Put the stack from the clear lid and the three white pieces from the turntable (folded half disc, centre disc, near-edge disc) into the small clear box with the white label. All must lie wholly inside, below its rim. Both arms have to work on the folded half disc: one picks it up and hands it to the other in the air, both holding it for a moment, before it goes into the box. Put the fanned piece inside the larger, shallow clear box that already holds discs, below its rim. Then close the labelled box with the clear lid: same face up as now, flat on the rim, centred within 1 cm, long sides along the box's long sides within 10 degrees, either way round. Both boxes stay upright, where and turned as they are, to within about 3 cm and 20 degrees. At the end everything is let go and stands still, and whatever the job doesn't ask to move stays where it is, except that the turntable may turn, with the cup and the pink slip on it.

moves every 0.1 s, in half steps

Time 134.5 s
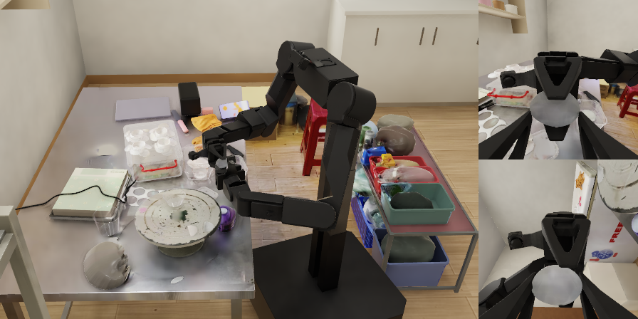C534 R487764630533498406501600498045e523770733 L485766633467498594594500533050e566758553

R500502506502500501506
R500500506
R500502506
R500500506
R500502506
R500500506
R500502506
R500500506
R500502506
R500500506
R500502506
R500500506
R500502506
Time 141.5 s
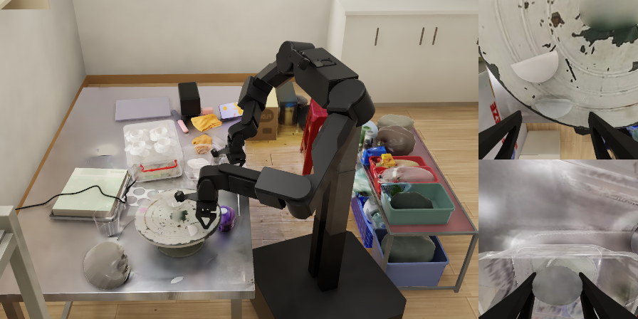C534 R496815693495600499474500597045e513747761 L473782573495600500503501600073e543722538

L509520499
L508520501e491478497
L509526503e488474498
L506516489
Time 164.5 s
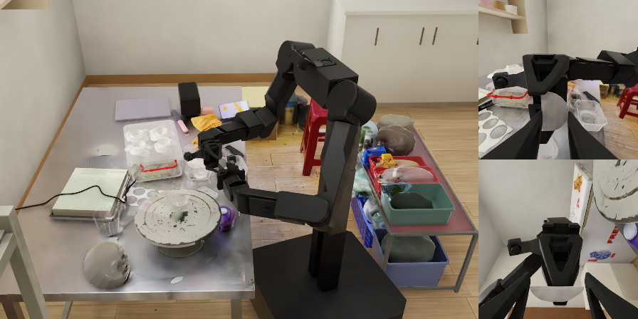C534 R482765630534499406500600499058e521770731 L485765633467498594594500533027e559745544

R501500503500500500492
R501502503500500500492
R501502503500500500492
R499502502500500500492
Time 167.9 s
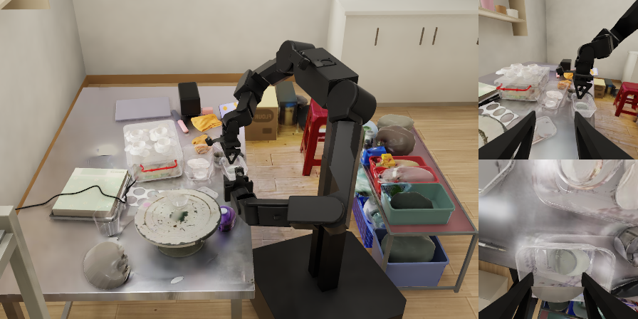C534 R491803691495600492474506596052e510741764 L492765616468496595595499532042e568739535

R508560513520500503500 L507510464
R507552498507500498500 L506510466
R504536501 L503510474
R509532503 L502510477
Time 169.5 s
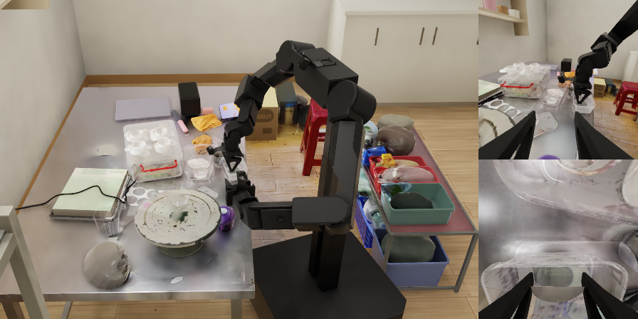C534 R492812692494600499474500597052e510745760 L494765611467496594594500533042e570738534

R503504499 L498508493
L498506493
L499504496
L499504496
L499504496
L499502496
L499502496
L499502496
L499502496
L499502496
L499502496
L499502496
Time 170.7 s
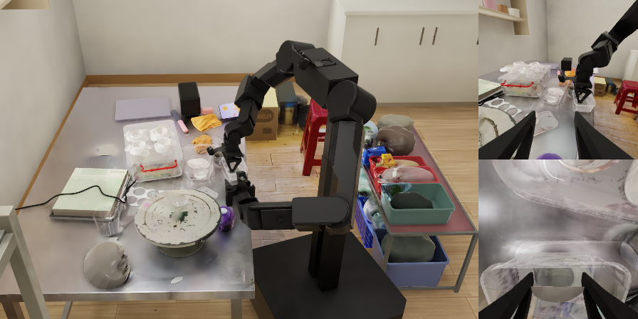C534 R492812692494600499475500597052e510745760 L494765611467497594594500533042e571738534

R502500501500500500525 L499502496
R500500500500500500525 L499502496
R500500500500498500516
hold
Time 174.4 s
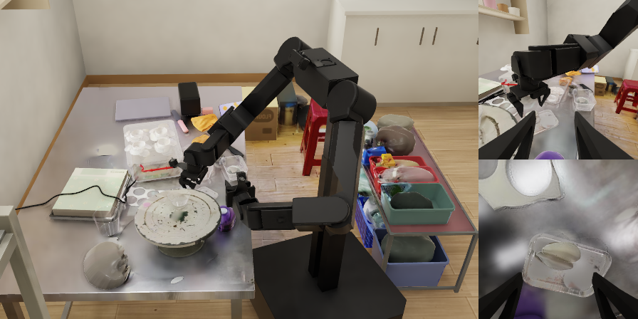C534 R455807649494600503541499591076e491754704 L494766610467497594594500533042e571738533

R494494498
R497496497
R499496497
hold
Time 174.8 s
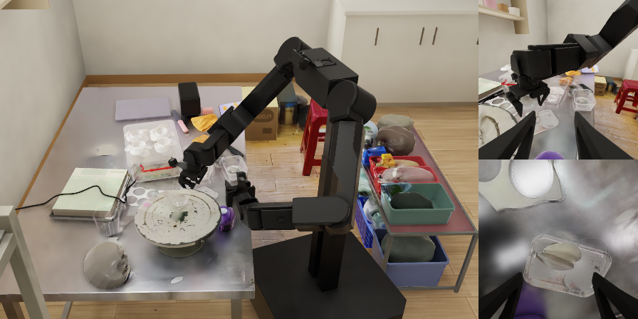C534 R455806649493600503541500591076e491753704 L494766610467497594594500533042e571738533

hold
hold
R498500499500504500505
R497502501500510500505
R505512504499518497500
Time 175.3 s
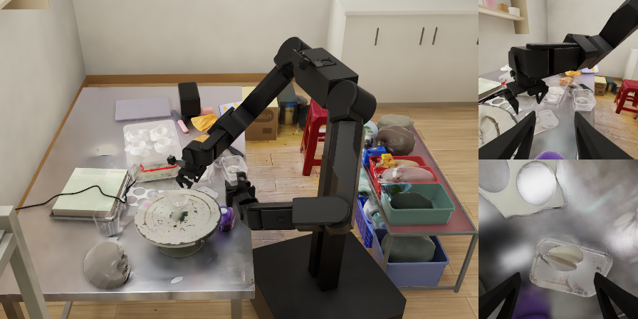C534 R452804648490599503545502589080e492755702 L494766610467497594594500533042e571738533

R512526507499524496500
R519538511501520492500
R516536508501514492500
R507532509501508496500
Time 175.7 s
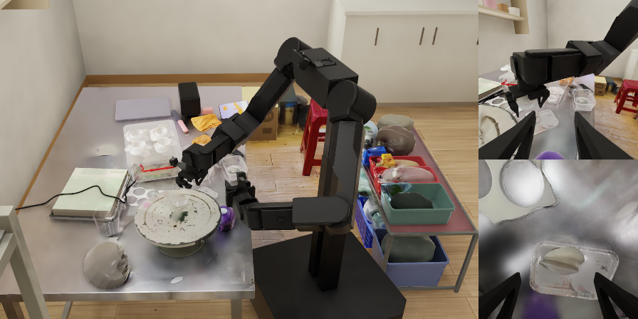C534 R453808649492600503554502584080e497760699 L494766610467497594594500533042e571738533

R508534507501506496500
R516528504500504494500
R516526504500502494500
R509524505
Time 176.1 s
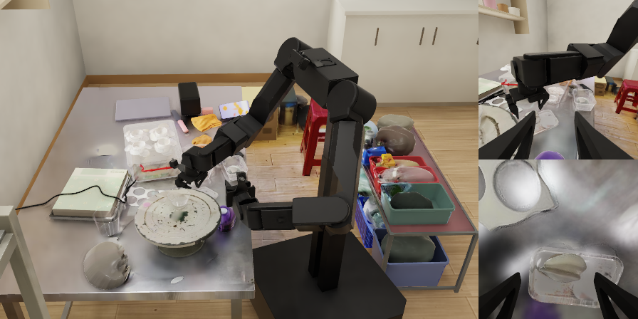C534 R453811649491600504556502583080e500762697 L494766610467497594594500533042e571738533

R513528505
R516530504e510508502
R516528504e510508502
R510518508
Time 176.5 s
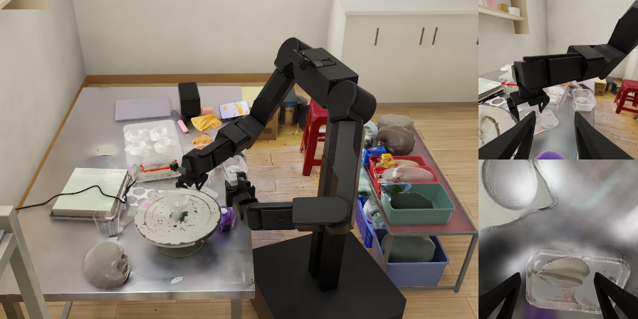C534 R453814649493600503556502583080e501763696 L494766610467497594594500533042e571738533

R511518506
R511520506
R511518506
R512516507
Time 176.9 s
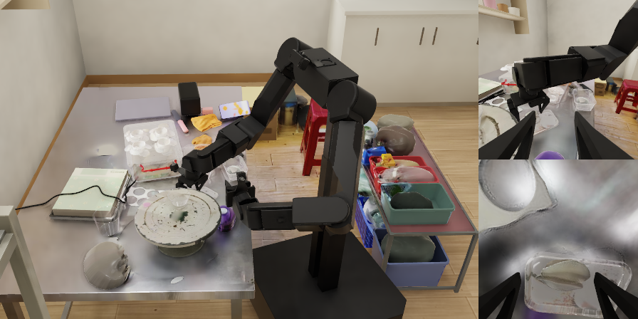C534 R453815649493600503556501583080e502763696 L494766610467497594594500533042e571738533

R511512506
R511512504
R511512504
R511512504
R511512504
R511512504
R508510503
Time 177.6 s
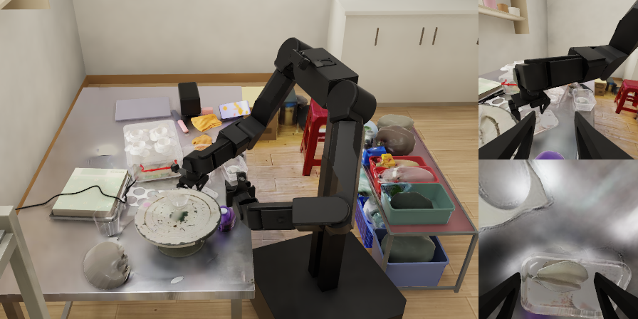C534 R454816649493600504556501583080e502764696 L494766610467497594594500533042e571738533

R504504501
hold
hold
R500500500500498500495
R500500500500498500495
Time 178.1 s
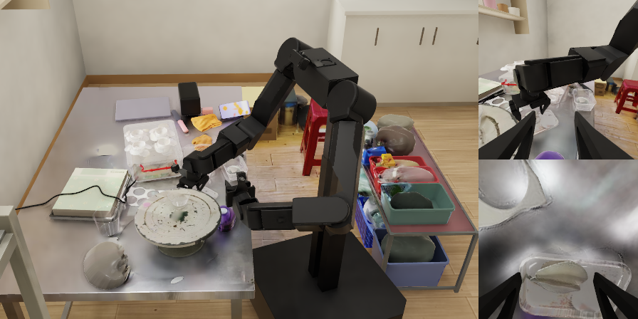C534 R454816650494600504556500583077e503764696 L494766610467497594594500533042e571738533

R499500502500500500492
R501500503500500500492
R502500501500500500492
R499500502500500500492
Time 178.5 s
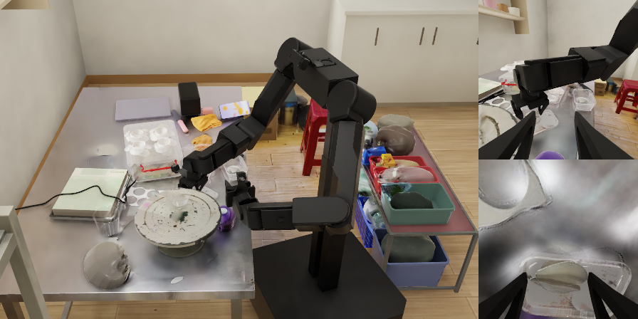C534 R454816649494600504556500583065e503764696 L494766610467497594594500533042e571738533

R499500502500500500492
R499500502500500500492
R500500500500500500492
R499500502500500500492
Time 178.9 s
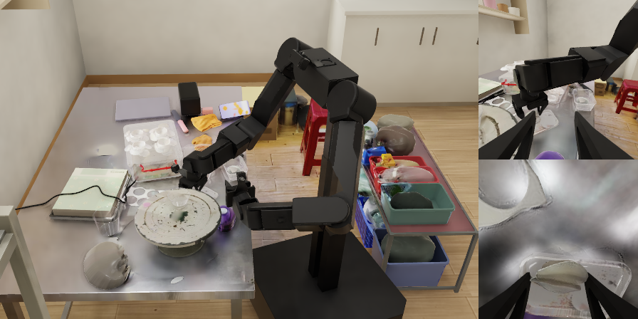C534 R454816649494600504556500583059e503764696 L494766610467497594594500533042e571738533

R500500500500498500495
R499500502500500500506
R496494499
R492488497
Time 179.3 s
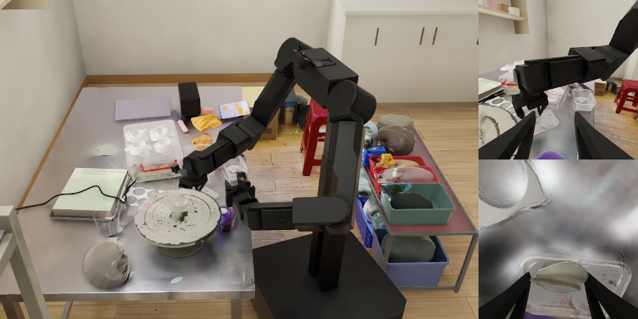C534 R455816649495600503557500582059e502763697 L494766610467497594594500533042e571738533

R488462498502490505500
R484434498505480510500
R468410512508460526500
R462402523509446533500
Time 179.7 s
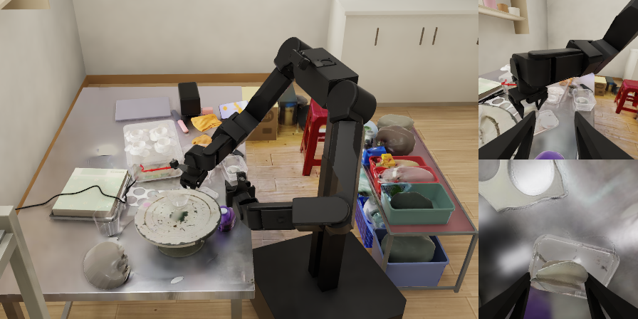C534 R455806647489599505541500591059e495757702 L494766610467497594594500533042e571738533

R482416526509440529500e437434586
R492424527506436524500
R502442547505434517500
R507456568505436510500
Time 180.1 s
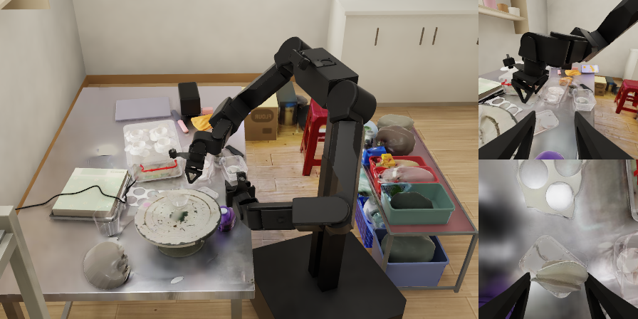C534 R453794653475597501496498600059e488748718 L494766610467497594594500533042e571738533

R516474591508440503500e496444635
R522488599507440498500e501432639
R513482605509438503500
R512476602508440501500
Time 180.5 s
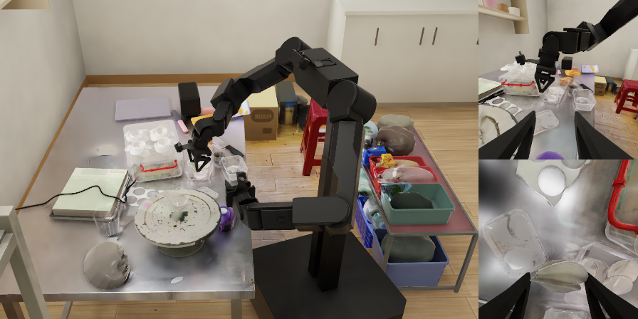C534 R457793669477597494452494587059e489737743 L494766610467497594594500533042e571738533

R515482599509442499500
R511488604509444499500
R504492606511444498500e524408592
R497492609511444498500e524408576
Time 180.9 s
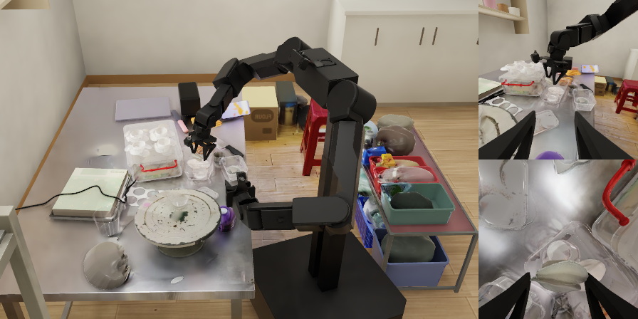C534 R460792684482598489421492561059e494724760 L494766610467497594594500533042e571738533

R483492611513444498500
R472496620515450501500
R469500623515450501500
R469500621515450499500
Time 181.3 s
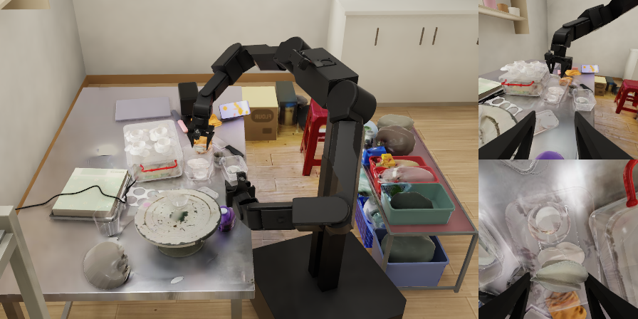C534 R459792702491599488401492511059e497711769 L494766610467497594594500533042e571738533

R467518616515454501500
R469536610513458500500
R485558577511480498500
R486566546508502501500
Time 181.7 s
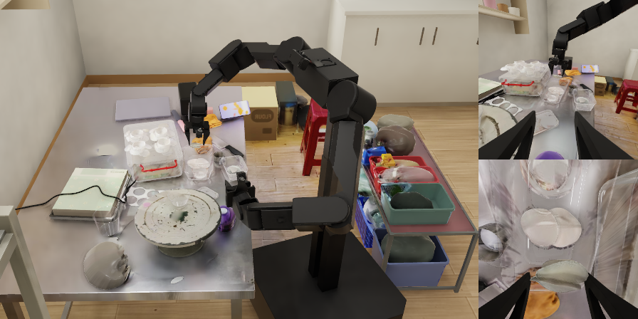C534 R453799718491599491401490486059e497708770 L494766610467497594594500533042e571738533

R499566515
R515570501502498494500
R510554502e498536487
R504542512e501528492
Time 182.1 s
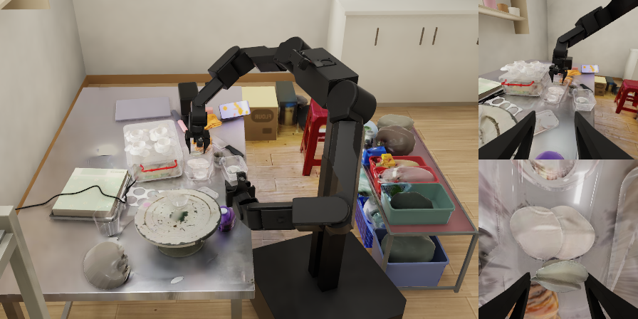C534 R455811718493599492401492485059e495714767 L494766610467497594594500533042e571738533

R500528506
R496516505
R499508504
R502506505
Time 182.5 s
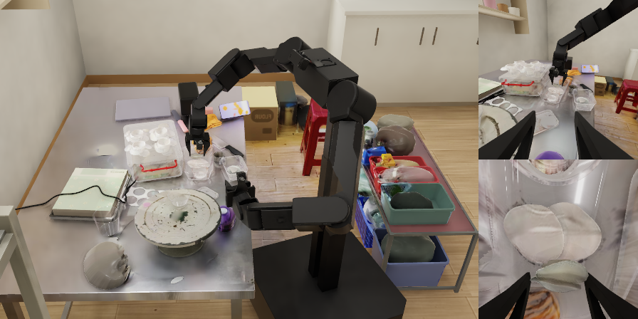C534 R454813719493599492401492486059e495716766 L494766610467497594594500533042e571738533

R501504503
R503504503
R503504503
R503502503
R503502503
R503502503
R503502503
R503502503
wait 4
R500500500500500500514
R500500500500500500513
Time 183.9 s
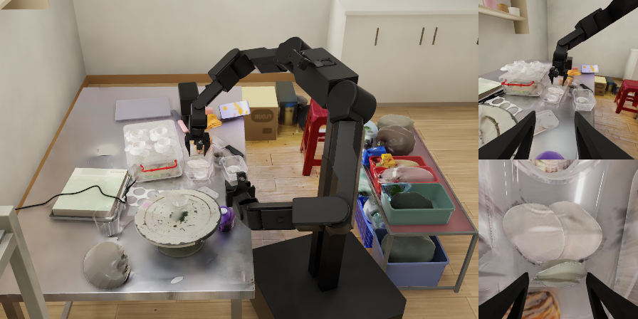C534 R454814719493599492401492486066e495716766 L494766610467497594594500533042e571738533

R500500500500500500509
hold
hold
hold
R500488500
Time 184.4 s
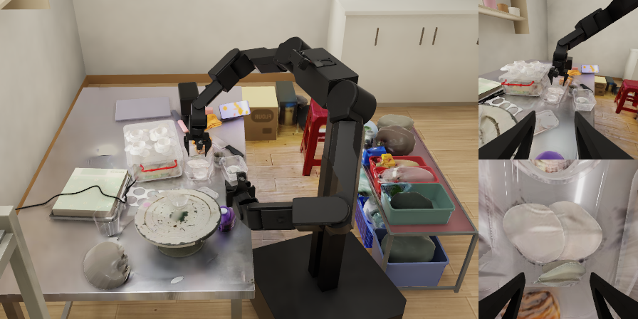C534 R454814719493599493401492486071e495716766 L494766610467497594594500533042e571738533

R500476500
R499446497
R497420497
R494404470498512506500
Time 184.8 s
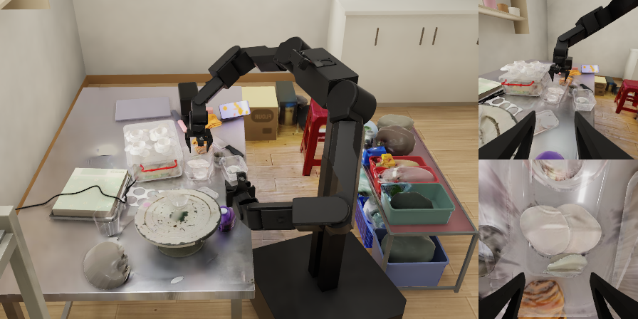C534 R456808718496600494401495485071e496714767 L494766610467497594594500533042e571738533

R504404436496522505500
R529446385493522502500
R537478362491528501500
R549504341489526496500
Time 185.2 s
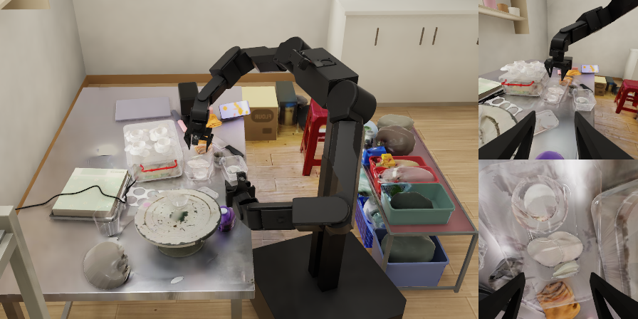C534 R458798702492600497401492515071e495716765 L494766610467497594594500533042e571738533

R561512335489524494500e480594431
R556508346491528495500e483594424
R552504349489530496500
R547510351491530497500
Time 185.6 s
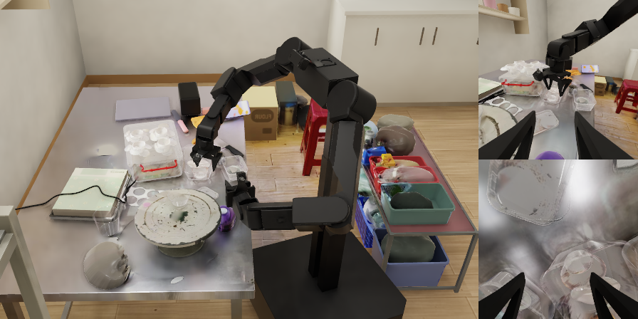C534 R467802674493600497409495540071e491734749 L494766610467497594594500533042e571738533

R548518354491530497500
R545528376493526495500
R535538402496524494500e491544407
R516536444499520496500e487518436
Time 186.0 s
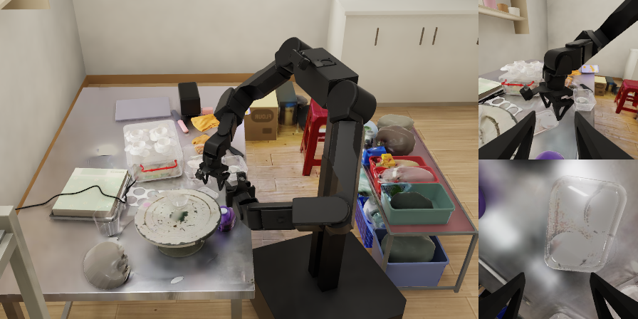C534 R476808652495600493418500558071e490747731 L494766610467497594594500533042e571738533

R508528465503510497500
R494506481501506503500
R494500487
R493496495
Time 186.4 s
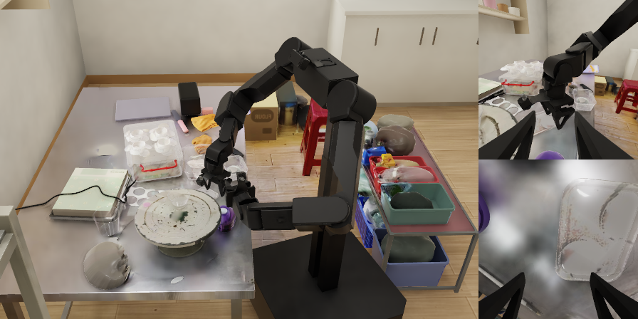C534 R477811649496600495420500561071e490748726 L494766610467497594594500533042e571738533

R492496497
R492496497
R492496497
R492496497
R493496495
R492496497
R494498498
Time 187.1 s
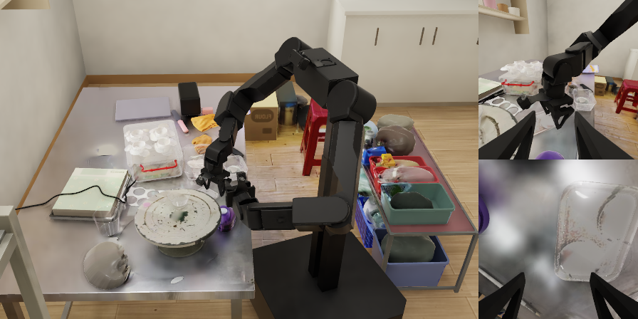C534 R476810648495600495420499561071e490748726 L494766610467497594594500533042e571738533

R497498497
R497498497
R497498497
hold
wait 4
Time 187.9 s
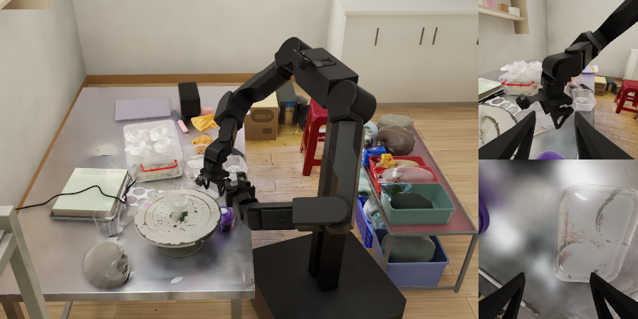C534 R476810648495600495420499561071e489748726 L494766610467497594594500533042e571738533

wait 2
R501502498498504499495
R499502496496508501495
R501508492492510504492
R503514491492514505492e503506497
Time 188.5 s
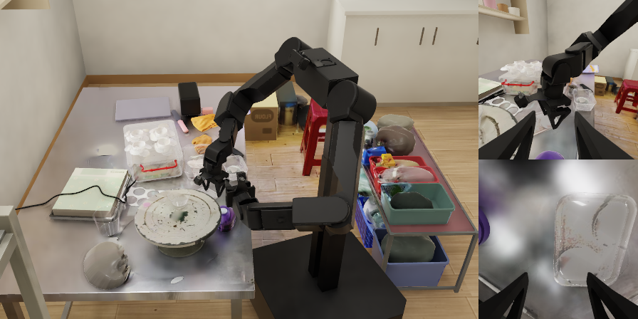C534 R474810647491599491424499565062e490748725 L494766610467497594594500533042e571738533

R508524495495510502492e502506494
R513526498498502499492
R504516499498502499492
R508518503501502496492
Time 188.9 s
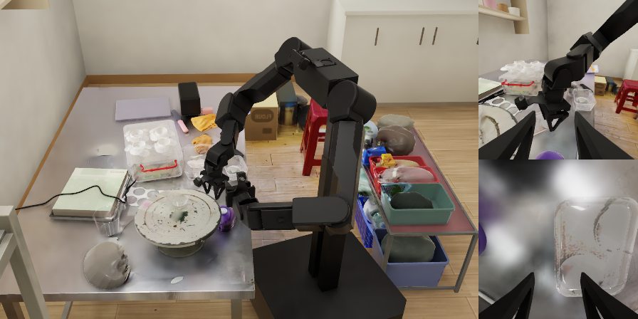C534 R474813646488599489426498568049e490749724 L494766610467497594594500533042e571738533

R509522505501502496492
R511522504501502496492
R513524505501502496492
R513524505499500496492
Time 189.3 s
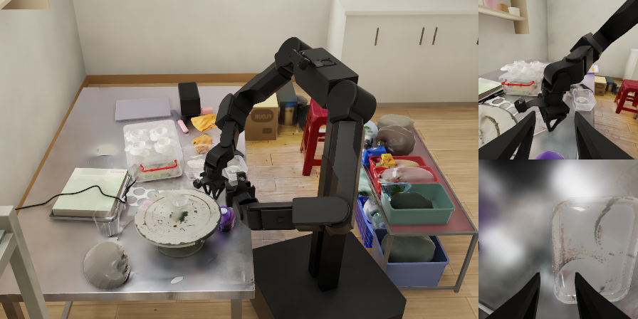C534 R473816645488599489427498568036e490750724 L494766610467497594594500533042e571738533

R513522505499500496495e500500500
R512518507e498498499
R505510508
R500504506
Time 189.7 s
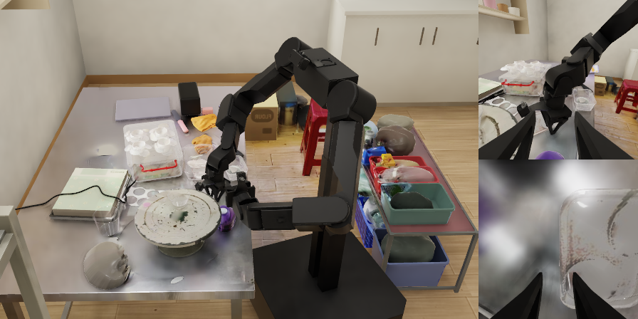C534 R475818645489599489426500568033e490750723 L494766610467497594594500533042e571738533

R500504506
R500504506
R500504506
R500504506
R500504506
R500504506
R500504506
R500504506
R500504506
R501502504
R501502504
R501502504
R501502504
R499502504
hold
R501502504
R499502504
hold
R501502504
R499502504502500501495
R499502504502500501495
R501502503502500501492
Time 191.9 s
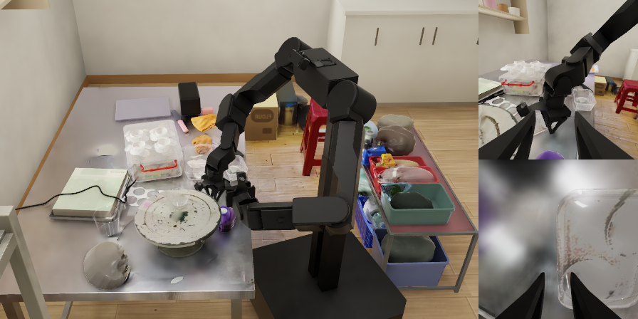C534 R475818645489599489427500568027e490750723 L494766610467497594594500533042e571738533

R501502503500500500492
R504502501500498500492
R504502501501498498492
R503502503501500498492
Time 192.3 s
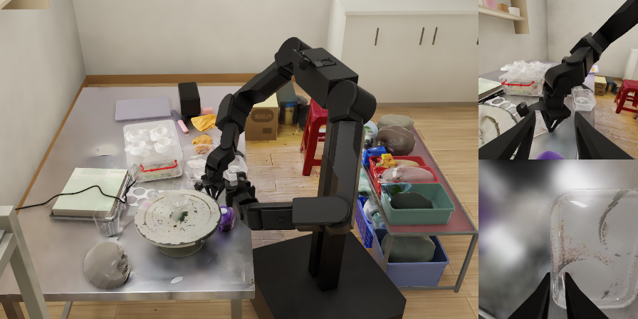C534 R475818645489599489427500568014e490750723 L494766610467497594594500533042e571738533

R503502503500500500494
R503502503500500500495
R503502503501500498495
R503502503503500499495
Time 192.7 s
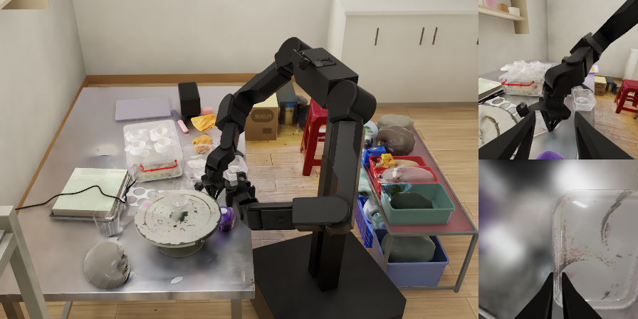C534 R475818645490599489426500568008e490750723 L494766610467497594594500533042e571738533

R503502503500500500495
R503502503500500500495
R503502503
R505502504
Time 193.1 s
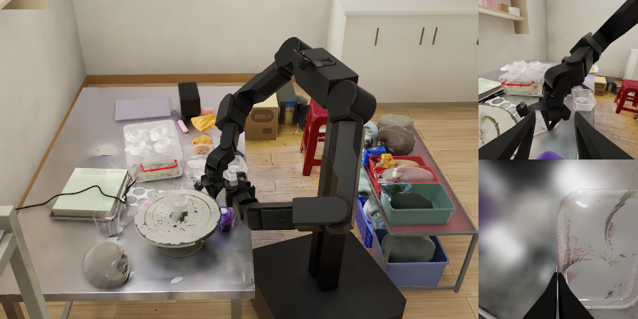C534 R475818645490599489427500568001e490749723 L494766610467497594594500533042e571738533

R503502503
R500496500500500500506
R497490497
R496462494
R496436492
R506398502495486502500
